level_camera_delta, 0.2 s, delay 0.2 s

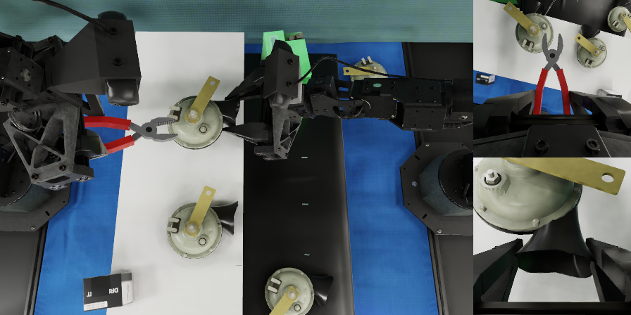R -13 552 238, -88 47 9, 8 -4 100, 47. L -169 419 156, 22 97 3, 23 -2 -97, 47. Camera 811, 0 96 28, 100 0 0

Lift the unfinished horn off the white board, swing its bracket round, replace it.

R490508549494501500455 L455533477499524494498
